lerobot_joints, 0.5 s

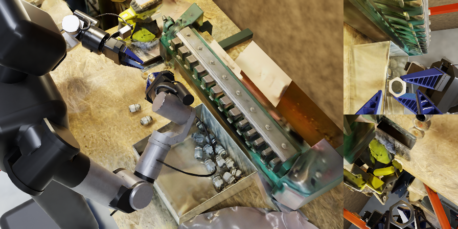R joints -36 -25 14 -101 -74 71 5, 415 38 188, 23 80 -55, -81 -15 -57, 27. L joints -6 19 12 -108 91 66 76, 409 101 201, 55 -82 -16, -4 -21 98, 38. Camera 41 -701 1281, 27 45 -85, 85 -53 0
{"right_j1.pos": -35.6, "right_j2.pos": -24.8, "right_j3.pos": 14.3, "right_j4.pos": -100.5, "right_j5.pos": -73.5, "right_j6.pos": 71.3, "right_j7.pos": 5.4, "right_grip.pos": 26, "left_j1.pos": -5.6, "left_j2.pos": 19.1, "left_j3.pos": 11.8, "left_j4.pos": -107.5, "left_j5.pos": 91.4, "left_j6.pos": 65.8, "left_j7.pos": 76.1, "left_grip.pos": 37}

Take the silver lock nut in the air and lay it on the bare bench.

{"right_j1.pos": -33.2, "right_j2.pos": -22.4, "right_j3.pos": 12.0, "right_j4.pos": -100.3, "right_j5.pos": -75.6, "right_j6.pos": 68.6, "right_j7.pos": 7.4, "right_grip.pos": 13, "left_j1.pos": -4.7, "left_j2.pos": 17.8, "left_j3.pos": 9.5, "left_j4.pos": -103.4, "left_j5.pos": 98.9, "left_j6.pos": 62.5, "left_j7.pos": 79.0, "left_grip.pos": 36}
